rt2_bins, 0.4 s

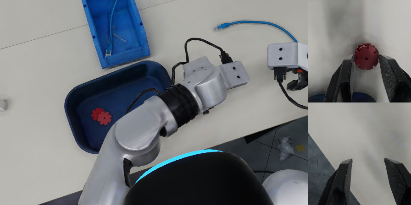R 213 -339 69, 4 9 -100, 89 -45 -1, 40. L 237 -155 37, 0 -24 -97, -100 -2 1, 30. Camera 75 26 693, 28 -10 -96, -32 -95 0

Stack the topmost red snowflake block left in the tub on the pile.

0 128 128 128 128 128 128 132 129 128 127 128 128 130 116
